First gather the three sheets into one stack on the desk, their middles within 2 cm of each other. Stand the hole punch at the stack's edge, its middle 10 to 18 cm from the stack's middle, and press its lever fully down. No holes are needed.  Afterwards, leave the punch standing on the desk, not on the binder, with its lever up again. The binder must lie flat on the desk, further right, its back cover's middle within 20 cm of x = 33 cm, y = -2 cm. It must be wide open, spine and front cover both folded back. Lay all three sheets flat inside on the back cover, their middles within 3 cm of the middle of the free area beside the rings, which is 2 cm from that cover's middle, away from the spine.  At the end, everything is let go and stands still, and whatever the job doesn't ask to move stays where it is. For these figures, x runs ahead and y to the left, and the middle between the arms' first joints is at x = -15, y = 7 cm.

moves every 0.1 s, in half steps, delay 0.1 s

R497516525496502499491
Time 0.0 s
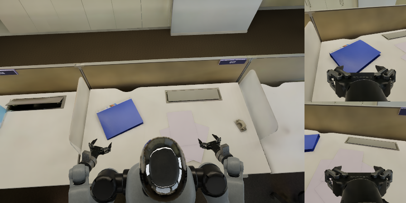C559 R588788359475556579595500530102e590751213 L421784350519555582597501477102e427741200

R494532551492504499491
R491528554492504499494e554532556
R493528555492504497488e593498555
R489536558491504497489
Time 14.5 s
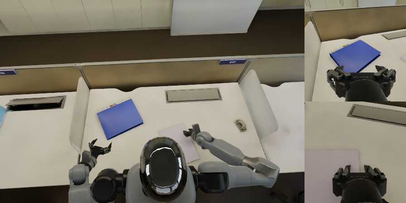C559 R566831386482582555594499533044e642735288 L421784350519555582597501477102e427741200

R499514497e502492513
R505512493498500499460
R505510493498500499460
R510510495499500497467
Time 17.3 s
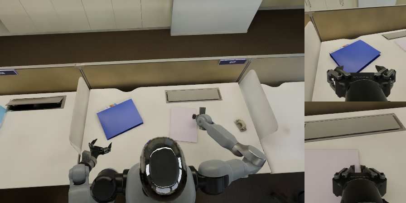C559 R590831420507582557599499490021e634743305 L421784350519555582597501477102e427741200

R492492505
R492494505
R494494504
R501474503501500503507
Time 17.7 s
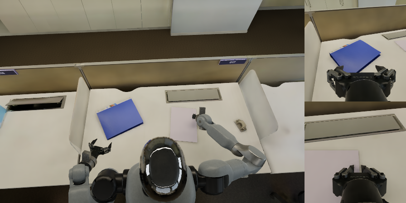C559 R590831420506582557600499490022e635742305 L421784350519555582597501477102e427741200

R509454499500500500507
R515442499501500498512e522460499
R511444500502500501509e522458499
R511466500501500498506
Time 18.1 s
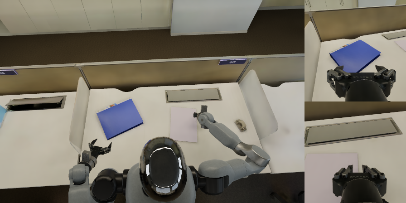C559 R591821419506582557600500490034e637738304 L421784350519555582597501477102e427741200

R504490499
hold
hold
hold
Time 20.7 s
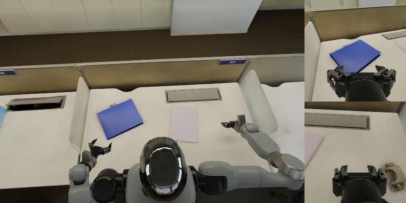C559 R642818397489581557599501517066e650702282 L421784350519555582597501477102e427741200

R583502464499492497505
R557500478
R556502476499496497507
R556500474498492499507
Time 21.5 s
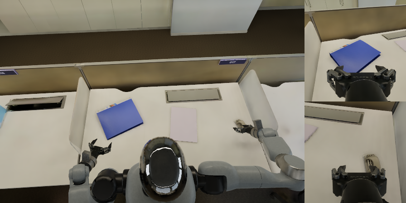C559 R664818388485582556596500527078e650700281 L421784350519555582597501477102e427741200

R568500472499494497505
R555502478
R543502482500496500505
R533502485500496500505
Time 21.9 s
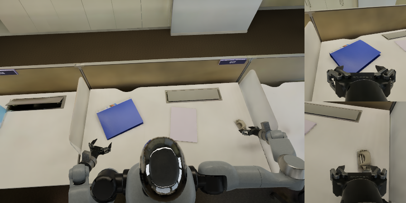C559 R674817384482582555595500531084e650702282 L421784350519555582597501477102e427741200

R533502486
R523500489500496500500
R519502490
R517500494
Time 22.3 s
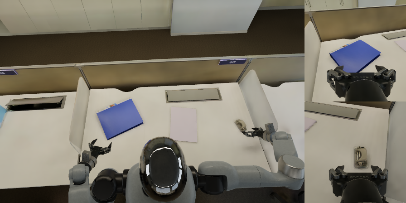C559 R679818381481582554594500533088e650704282 L421784350519555582597501477102e427741200

R515498495
R513500494501498498500
R513500494
R511500493
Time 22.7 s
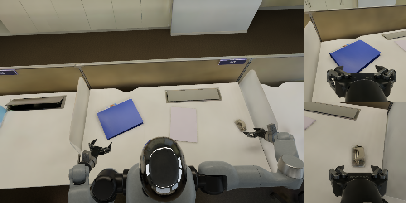C559 R682817381481581555594499534088e650705283 L421784350519555582597501477102e427741200

R506502496
hold
hold
hold
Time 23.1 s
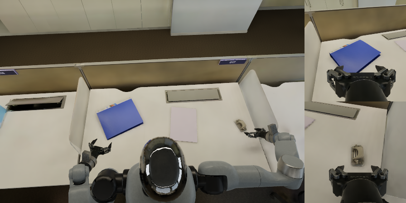C559 R683818380481581555594499534088e650706284 L421784350519555582597501477102e427741200

R491510524498494499500
R483520551498492499500
R479514563
R484524554504496501500
R488538551
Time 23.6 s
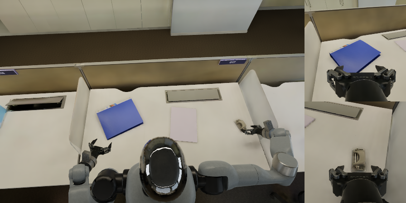C559 R680822388479582553592499538088e648714288 L421784350519555582597501477102e427741200

R486540550501496503500
R493538530
R506536513
R504530499
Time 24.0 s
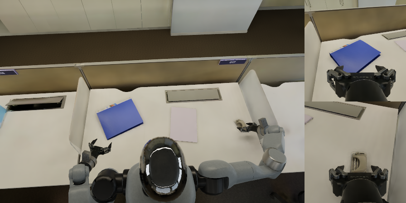C559 R677831395477582553591500541088e645724296 L421784350519555582597501477102e427741200

R502512501500502500460
R502500501500502500460
R502498501500500500463
R503500499500500500482
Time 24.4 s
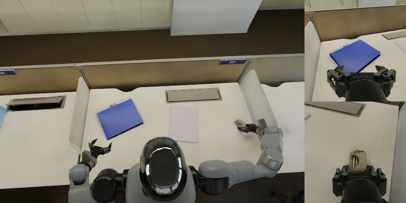C559 R677833396477582553592500540057e644726298 L421784350519555582597501477102e427741200

R503500499501500498484
R500500500500500500484
R500500500500500500484
R496470501
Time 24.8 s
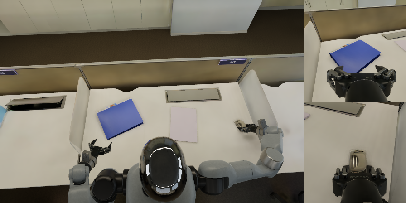C559 R677833395477582553592500540057e645725297 L421784350519555582597501477102e427741200

R491440501
R493450502
R495480502
R494500500
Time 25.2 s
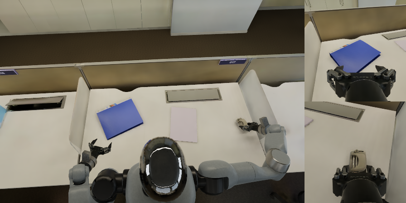C559 R676825395477582553592500540057e646720293 L421784350519555582597501477102e427741200

hold
hold
R471498502500506500490
R442498502500512500490
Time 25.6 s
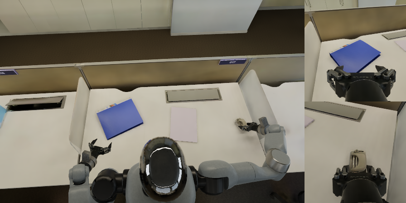C559 R676825396478582553592499539057e647719293 L421784350519555582597501477102e427741200

R430500498499506502490
R427500497499506502490
R428498499500510500490
R415498499499510502490
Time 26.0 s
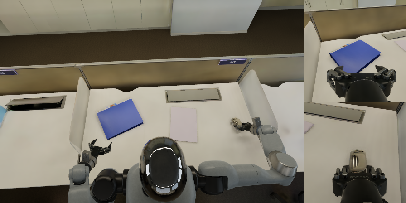C559 R665825396483582555595499530057e649712287 L421784350519555582597501477102e427741200

R437500498
R439500497497506501490
R439500499498512499490
R415498499500510500490
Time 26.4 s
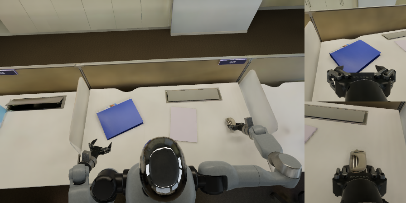C559 R651825396488582556598499522057e650708284 L421784350519555582597501477102e427741200

R439500497
R439500497499506502490
R439500499500512500490
R415500499499510502490
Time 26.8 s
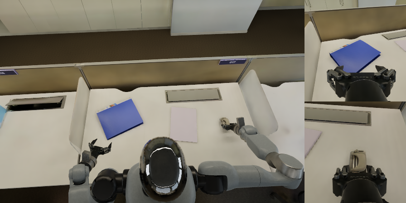C559 R640825396493582557599499514057e650706284 L421784350519555582597501477102e427741200

R439500499
R440498501501506503490
R437496503502512501490
R412496502501510503490
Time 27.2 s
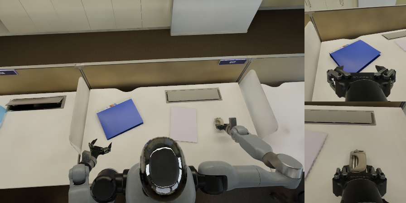C559 R630825396497582557600499508057e650707284 L421784350519555582597501477102e427741200

R437496503501506503490
R439496503501506503490e496530501
R437496504500512500490e495542502
R412498502501512503490
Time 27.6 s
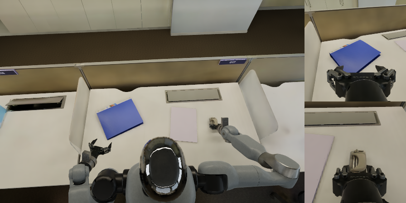C559 R616825396502582557600499498057e649713285 L421784350519555582597501477102e427741200

R438498501501506503490
R444510503501504503490
R445524505500508500490
R437524504501506503490
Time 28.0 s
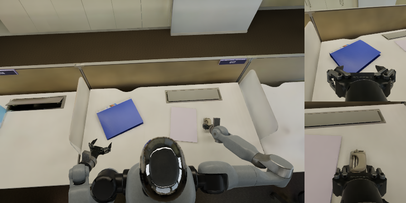C559 R607826396505582557600499494057e647720287 L421784350519555582597501477102e427741200

R463526503
R486532503
R497524501500502500514
R498510499500500500512
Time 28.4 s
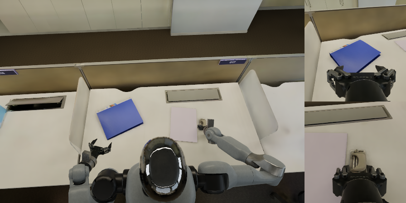C559 R600832396505582557600500491058e645728289 L421784350519555582597501477102e427741200

R499500502500500500510
hold
hold
hold
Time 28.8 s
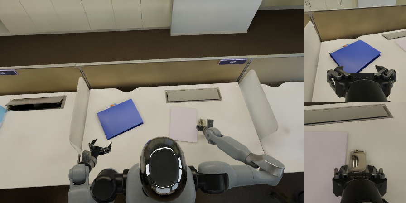C559 R600832397505582557600500491068e645728289 L421784350519555582597501477102e427741200

hold
R502478501
R502456501
R504440506
R501440504
R501462503e504488489
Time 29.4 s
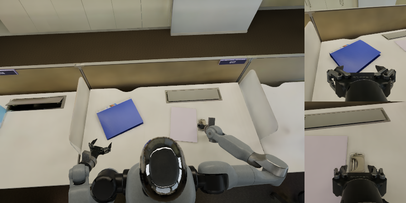C559 R600823397505582556600500491068e646724288 L421784350519555582597501477102e427741200

R499484502e501502492
hold
hold
hold
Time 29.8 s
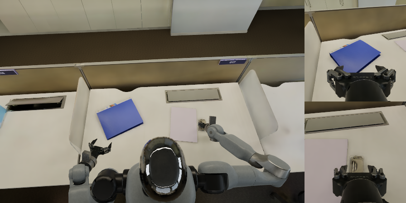C559 R601821397505582557600500491068e647723287 L421784350519555582597501477102e427741200

hold
R504502501500500500480
R506502500500500500480
R509504499500500500465
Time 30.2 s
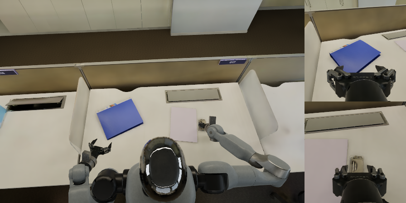C559 R601821397505582557600500491051e647723287 L421784350519555582597501477102e427741200

R511502500500500500476
R513502500500500500466
R511504500502500501477
R510516502503500499478
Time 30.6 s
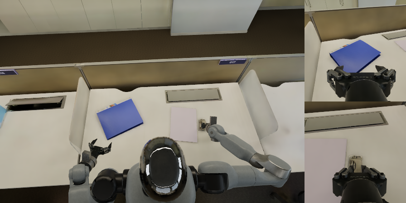C559 R602822397505582558600500492010e647723287 L421784350519555582597501477102e427741200

R507528498500500500490
R501526496
R504522495
R503522492
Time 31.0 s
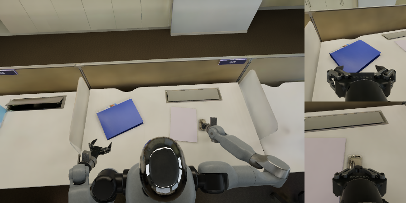C559 R603825398505581558600500492000e646724287 L421784350519555582597501477102e427741200

R502524488
R500522487
R499522485
R500522483
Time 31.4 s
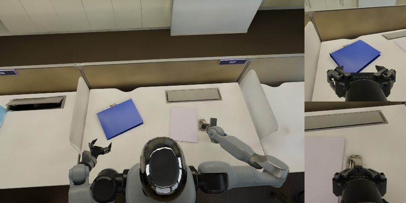C559 R604827398505581559600500492000e646725287 L421784350519555582597501477102e427741200

R499524480
R499522480
R498518482
R497516486
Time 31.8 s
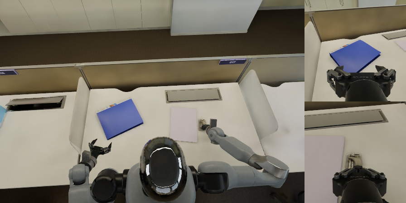C559 R604828397505581559600500491000e646725286 L421784350519555582597501477102e425741201

R497514486
R497514486
R497514486
R497514486
R497514486
R497514486
R498514487
R497514486
R497514486
R497514486
R497514486
R498502489 L486520516493512508500
R497488490 L471540534486524516500
R498478495 L461548543484526522495
R499472502 L460552541482526521495e360462581
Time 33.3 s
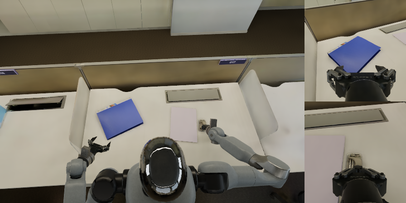C559 R603826396504581558600500492000e647723286 L416790356523563574593508464101e410740209

R502482501 L477532523490516511500e405456550
R502478501501502498522 L470536523489516513500
R502470501500502500522 L470548529483524517500
R499476502500500500518 L471530526489516513500
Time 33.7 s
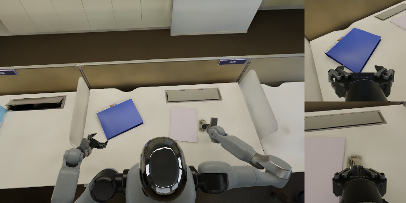C559 R603822396506582557600500491011e647721286 L412797361527571565586513451097e391733221

R501474503500500500527 L472532524490514511495e438454565
R498470499500500500523 L469544531486524516495e421434594
R502474505502500501516 L470532525490516516500
R499490502 L471536521489514513500
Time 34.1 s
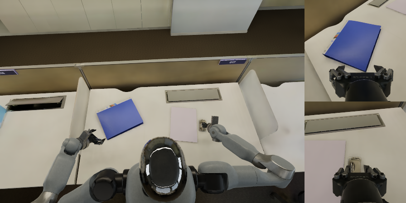C559 R603816396506582557600500491043e648718285 L406804368527579555576517438093e376722240

L469546531483524517500
L471528528489516513500e461444584
L469528521491512512495
L474536518489516513495
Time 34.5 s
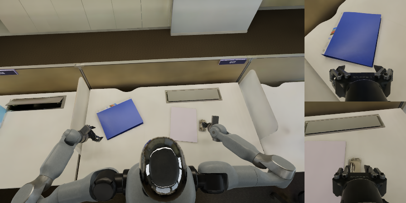C559 R603816396505582557600500491044e648717285 L403811373526586544566518427092e368712257

L468528529490516516500
L477520515493510508500
L481516510493508506500
L483518511493508506500
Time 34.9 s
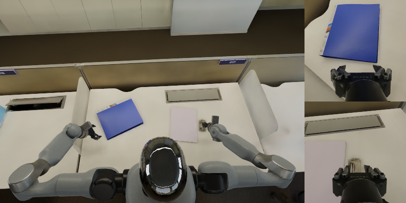C559 R603816396505582557600500491044e648717285 L399814377524589538558518420089e366700271

L483516513495508509500
L483518506495506507500
L490514505496504505500
L490510505496504505500
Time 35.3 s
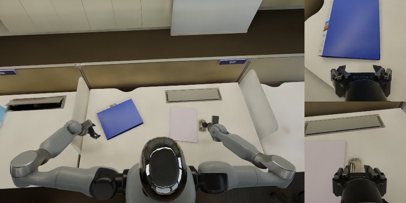C559 R603816396505582557600500491044e648717285 L397817379522592533553517417089e367692283

L493508508497506503500
L492508510499504504500
L492508505499504504500
L495504502
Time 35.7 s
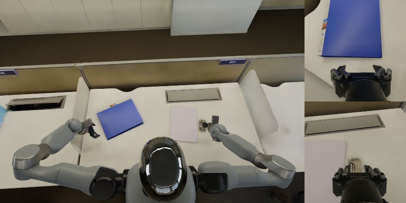C559 R603816396505582557600500491044e648717285 L395819380521593531549517415089e368690288

L497500503
hold
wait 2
L500526506498502499500
L499554515498504499500
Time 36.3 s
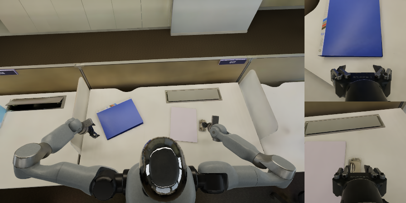C559 R603816396505582557600500491044e648717285 L395820381521593530549517414089e368689291

L501556515
L509544512
L526522516
L534508519
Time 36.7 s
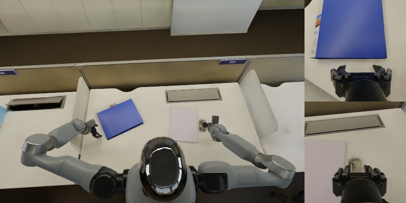C559 R603816396505582557600500491044e648717285 L398830384521593529547516413089e372690303

L553502517498494495500
L569504510495486492500
L547502505498492495500
L549500505498492495500
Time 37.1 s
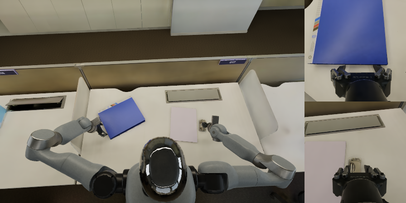C559 R603816396505582557600500491044e648717285 L409830387523593529553513416089e374690309

L559504507495486492500
L555502507496492492500
L548502509498492493500
L555504512496488492500
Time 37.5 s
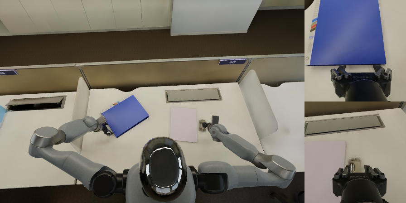C559 R603816396505582557600500491044e648717285 L418831388525592528561508421089e376692313

L570502517497488490500
L568502518497488490500
L522478493498492495500
L479450471
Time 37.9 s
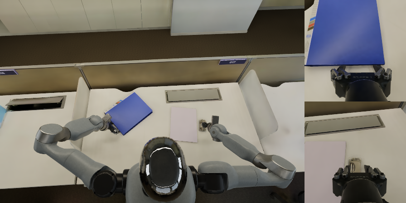C559 R603816396505582557600500491044e648717285 L429830390529591528567502426089e377692315

L471440487501508503500
L490442511502518505500
L492458540507526511500
L486480544507530515500
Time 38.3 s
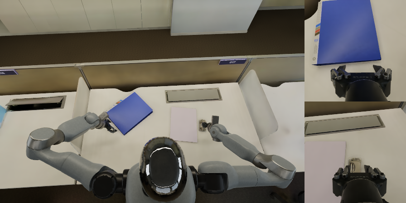C559 R603816396505582557600500491044e648717285 L425819391528592527558506419089e375688311

L485488548507532515500
L483486551507532515500
L481488553507532515500
L481488553507532515500
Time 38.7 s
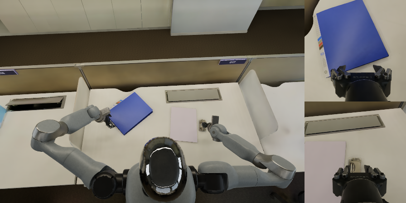C559 R603816396505582557600500491044e648717285 L423817400525593525538515409089e380684318

L479490552507532515500
L481492551507532515500
L480496550506530517500
L480498550506532517500
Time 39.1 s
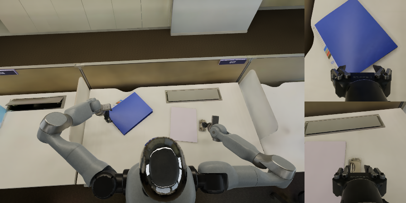C559 R603816396505582557600500491044e648717285 L421815410521595525513522403089e386682326

L481498551507532515495
L480500550507530515495
L480502548507532515494
L480504548507532515500
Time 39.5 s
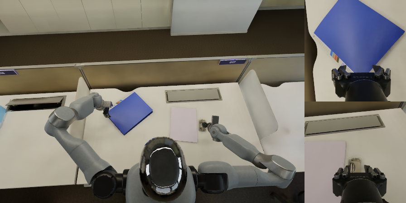C559 R603816396505582557600500491044e648717285 L418815421516595525483528406084e394682334

L480506550507532515500
L481506553507532515500
L480508554507532515500
L480508554509532516500
